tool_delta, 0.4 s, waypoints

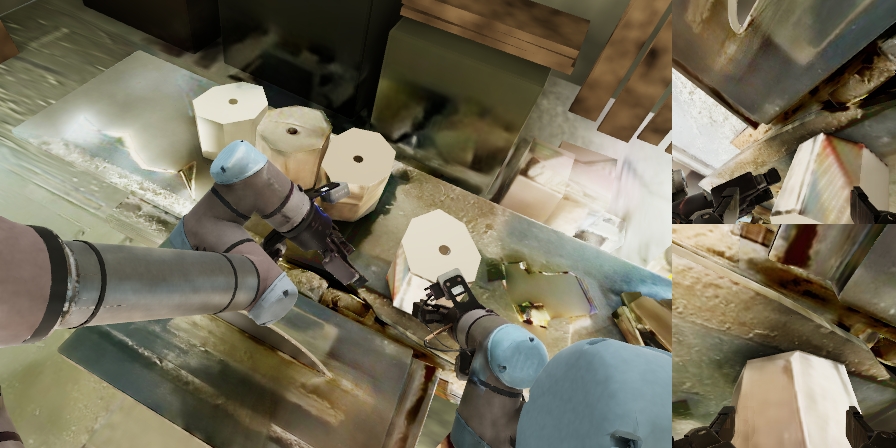R 300 797 434, -3 75 66, -100 -5 2, 88. L 115 708 456, 71 70 -11, -18 34 92, 88. Camera 868, 8 78 61, 99 -11 0

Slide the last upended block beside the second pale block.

R488504518506492497500 L506495495488484519500
